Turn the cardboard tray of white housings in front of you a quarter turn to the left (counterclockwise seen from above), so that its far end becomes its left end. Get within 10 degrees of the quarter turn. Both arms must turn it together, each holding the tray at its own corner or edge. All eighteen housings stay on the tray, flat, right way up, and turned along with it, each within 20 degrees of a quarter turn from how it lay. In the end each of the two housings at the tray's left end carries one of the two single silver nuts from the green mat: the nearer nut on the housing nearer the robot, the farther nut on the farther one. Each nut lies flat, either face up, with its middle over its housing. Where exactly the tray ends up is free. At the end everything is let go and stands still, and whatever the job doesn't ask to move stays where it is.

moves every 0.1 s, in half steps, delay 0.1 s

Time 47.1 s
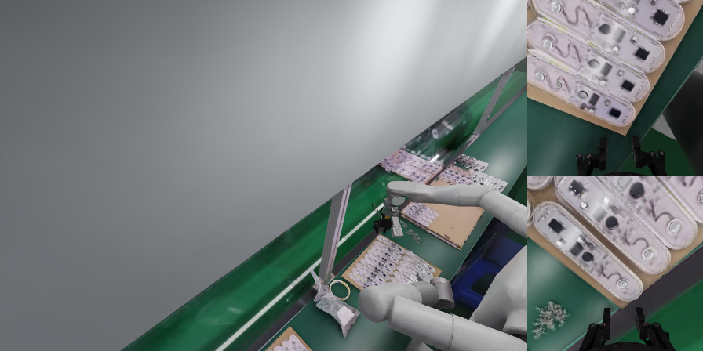C538 R654778484501600499400501503030e715681445 L641778365496600504595505468030e578680338

R498444503 L498446506e500434510
R498468503 L498470506
R498488503e500484503 L500490503
Re499490502
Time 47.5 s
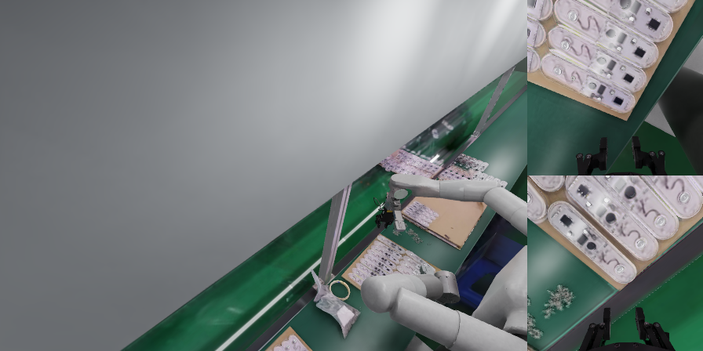C538 R654770484500600500400500504030e717677447 L641770366495600505594506468030e577671338

hold
hold
hold
hold
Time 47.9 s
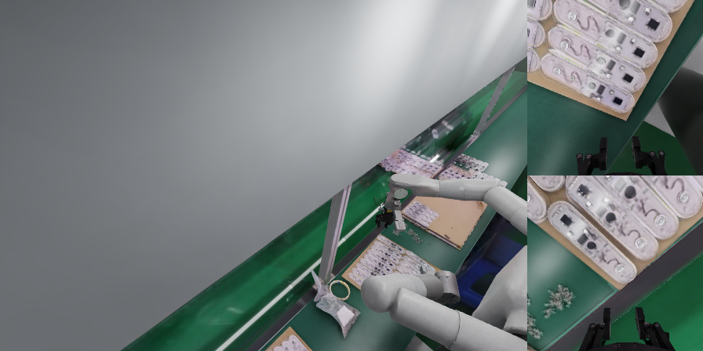C538 R654770484500600500400500504030e717676447 L641770366495600505594506468030e577671339

hold
hold
hold
hold
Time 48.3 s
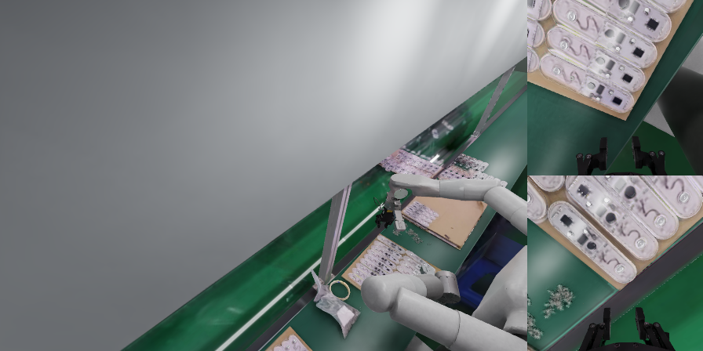C538 R654770484500600500400500504030e717676447 L641770366495600505594506468030e577671339

hold
hold
hold
hold
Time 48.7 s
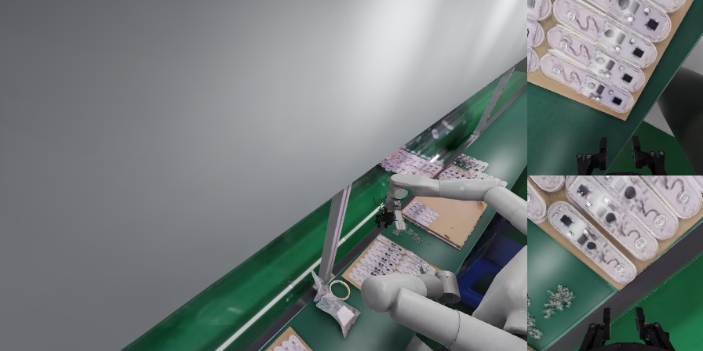C538 R654770484500600500400500504030e717676447 L641770366495600505594506468030e577671339

hold
hold
hold
hold
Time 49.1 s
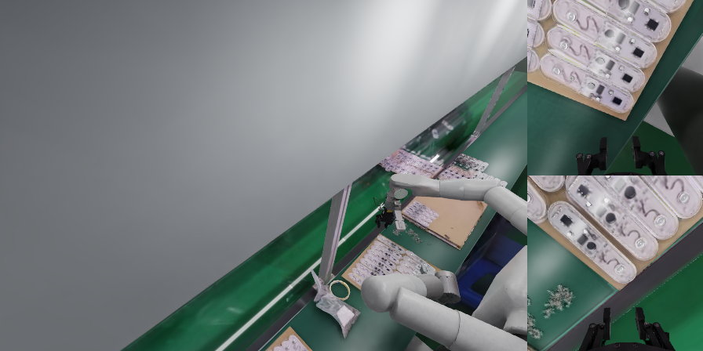C538 R654770484500600500400500504030e717676447 L641770366495600505594506468030e577671339

done
